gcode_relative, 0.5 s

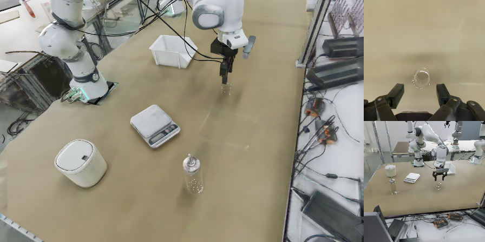R 676 186 109, 0 1 -100, 0 -100 -1, 64. Camera 872 -591 731, -35 57 -75, 91 40 -11

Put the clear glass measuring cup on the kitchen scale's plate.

G91 G1 X-3.8 Y1.0 Z-22.9
